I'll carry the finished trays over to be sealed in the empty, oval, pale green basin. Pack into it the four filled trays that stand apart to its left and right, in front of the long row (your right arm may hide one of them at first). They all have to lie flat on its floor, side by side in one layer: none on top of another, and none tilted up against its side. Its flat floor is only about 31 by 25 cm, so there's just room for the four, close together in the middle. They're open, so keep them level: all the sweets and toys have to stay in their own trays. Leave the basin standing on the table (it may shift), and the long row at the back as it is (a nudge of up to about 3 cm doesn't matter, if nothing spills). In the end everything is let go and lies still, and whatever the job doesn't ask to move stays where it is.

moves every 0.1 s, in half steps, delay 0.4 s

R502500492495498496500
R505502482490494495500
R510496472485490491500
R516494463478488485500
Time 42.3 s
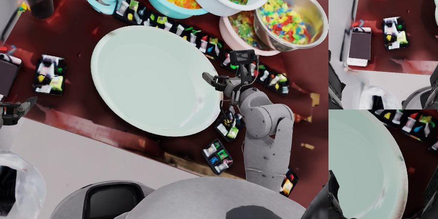C565 R605666337483560578598499522121e626660216 L461658303517555582598500480121e478649183

R519492459476486482500
R519492459475486483500e566480535
R520492458475486483500e658432545
R524492456475484480500
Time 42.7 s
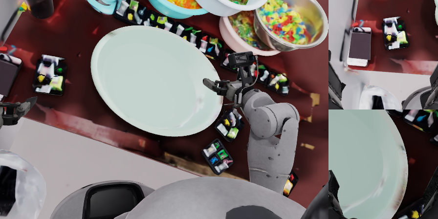C565 R607668329483573566595496530121e633658220 L461658303517555582598500480121e478649183

R534496454475482473500
R533496455474482474500e634360558
R533496455473482477500e602362557
R535496458475484476500
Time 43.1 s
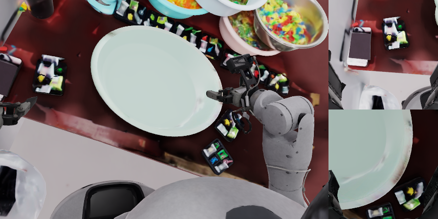C565 R608667321482584551592495539121e650648227 L461658303517555582598500480121e478649183

R533496459476486478500
R528494458474486479500e534392545
R530494459474486479500e524394544
R532490462475486480500
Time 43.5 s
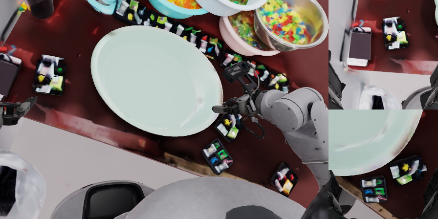C565 R612668308490595528584493553121e674621238 L461658303517555582598500480121e478649183

R530490461475486480500
R529490460472484480500
R529490453469482478500e490398550
R533490448467482476500e482394553
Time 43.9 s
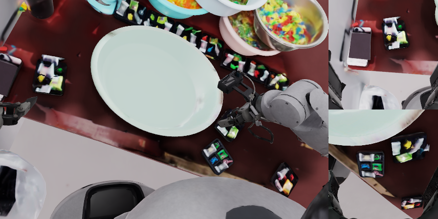C565 R615668299499599511578494562121e678606246 L461658303517555582598500480121e478649183

R537504447476486482500e493422522
R539520450488492489500e507454488
R527542461506502506500
R512558468519508518500
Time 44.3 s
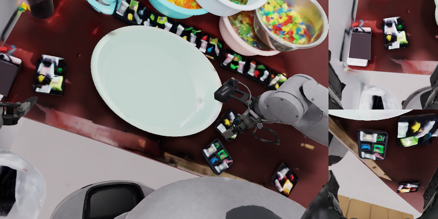C565 R617669291507600494571499570121e678595250 L461658303517555582598500480121e478649183

R509546470514508515500
R508550461510508515500
R509560466516508518500
R511552462510508515500
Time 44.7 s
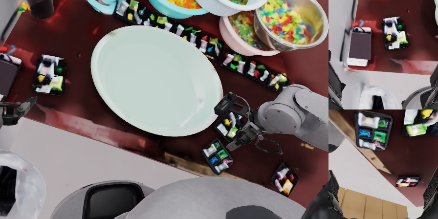C565 R623676285506600498570497571121e680590245 L461658303517555582598500480121e478649183

R509546463509508513500
R506546472514508515500
R508546464509508513500
R507534471505506508500
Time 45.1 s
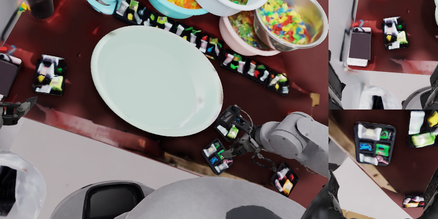C565 R624686279495600507574498567121e684594228 L461658303517555582598500480121e478649183

R507528478504506507500
R505526482504504507500
R506522484503504505500
R506518487502502503500
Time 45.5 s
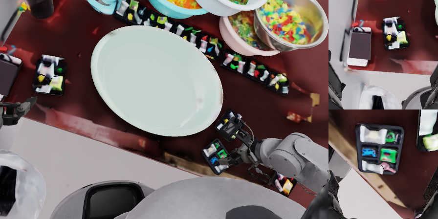C565 R625693275487598518577499564121e684596216 L461658303517555582598500480121e478649183

R507516488502502503500
R507516488502502503500
R506516487502502503500
R504516488502502503500e501490497
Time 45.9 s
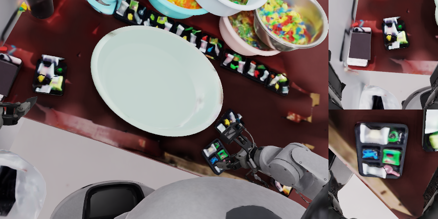C565 R625697274483596522578499562121e683595212 L461658303517555582598500480121e478649183

R503512491e502492503
R505506492
hold
hold
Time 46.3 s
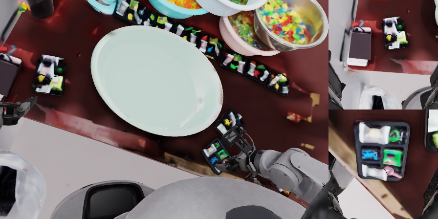C565 R626699272481595525579500561121e683595210 L461658303517555582598500480121e478649183

hold
R499514498500502500500 L501502502
R499526498500504500500 L503504505497500499500
R498540497497504499495 L505508508496498501500
R497544499499504498495 L505508511494498502500
R497540502500500500494 L509510513494500502500
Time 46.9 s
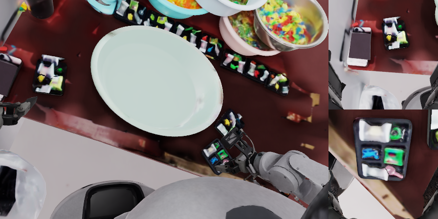C565 R626701272481595525580500561121e683594212 L461658303517555582598500480121e478649183

R498536501 L509512518494500502500
R502530503 L512516518491498501500
R501528502 L514516522488498500500
R500516500499500498489 L515518526488498500500
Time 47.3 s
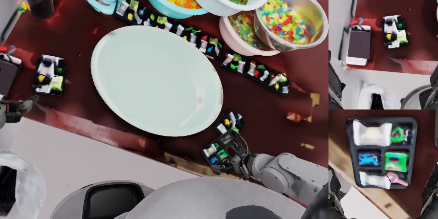C565 R625709271482595525581501558116e684595221 L462659305516558580598500481121e477650185

R499508496499500498489 L516518528489498502500
R501502497500500500468 L516520528488498503500
R499502496500498500474 L516518528487498502500e468500535
R501500497500500500484 L516518528488498500500e463496534
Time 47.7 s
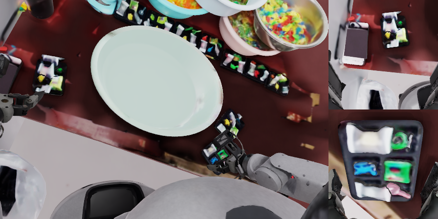C565 R626714272482595525581500558108e684596228 L464663309513565575599499484121e474651192

R501500497500500500486 L516520525488500503500
R501488497500500500486 L516522525487498502500
R499476498500500500486 L515520526487498502500
R497452507 L514520525488498503500e466492539
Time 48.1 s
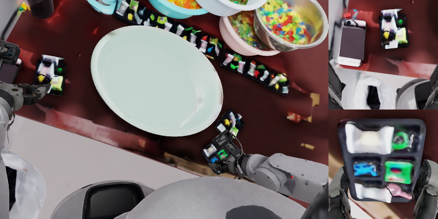C565 R626714272482595526581500558093e684596228 L467668314511572569599498486121e471652200

R499432517 L514518525488498503500e459488536
R504426536503510501490 L510518520488500503500
R507430551503518501490e496494469 L508516516489500502500
R505442552506518501490e500494488 L506514513491498501500
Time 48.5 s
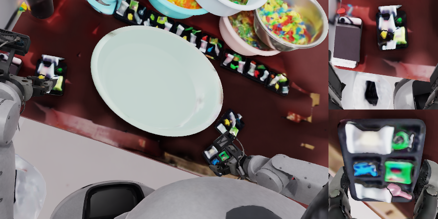C565 R626710270482596523581501559093e684595222 L469671319509577563599498489121e468652206

R507448548504518499490 L506512513493498500500e467484519
R509448547500520500490 L506512513494498502500e458480520
R507440562503520501490 L501514509492500505500
R505456547504512499490 L504508507494500502500
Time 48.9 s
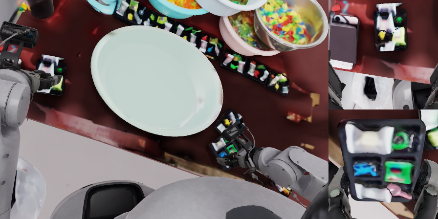C565 R627696278485595526587500550093e684595214 L471675322507582556599498490121e462650213

R504458546504512499490 L503508508496498501500
R506450549503518501490 L504512509493498500500e470482520
R506438563504518499490 L508516509491498501500e462476525
R505458547504512499490 L499508506495500503500
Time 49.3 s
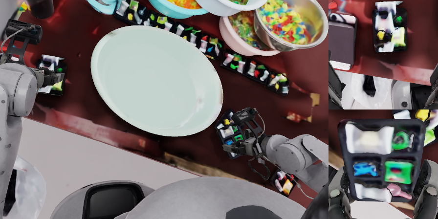C565 R629688285488595527592500540093e684595214 L472677323506585553600499491121e458648216

R487468549504514499490 L503512508497500502500
R472472556503520501490 L504520514494500502500
R463468565504518499490 L510524515494500502500e480484525
R454478561503516498490 L509524513496498501500e477480523
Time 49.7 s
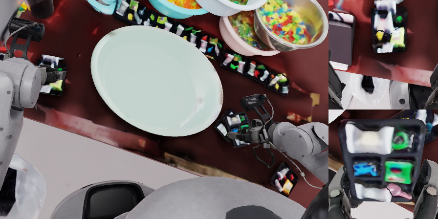C565 R630679293491595528596500529093e684595220 L473679325505587549600499492121e455646220

R444488556503514498490 L502524511495500503500
R438492555503512498490 L505524511494500502500
R459496536502508499490 L505514508
R459500532500508500490 L505516508496500501500e487488516
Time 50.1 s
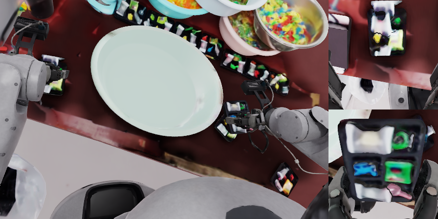C565 R623676303495596529599501513093e683593234 L474683327504589546600499493121e453645224

R451500539500514500490 L505522508496498501500e484484520
R437498551502514499490e422404618 L501526509494498502500
R466490544504508495490e437416582 L502518506
R466486551506510494490e435440572 L504516507
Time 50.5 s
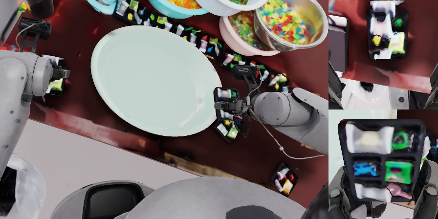C565 R614675311498595530600501503093e677588253 L476687329504590543600499493121e452643227

R455492551504516495490 L504520507496500501500e494490516
R441492556504514495490 L506526506494500502500e493488522
R458496535502508499490 L499516506
R459500532502508499490 L501516504497498502500
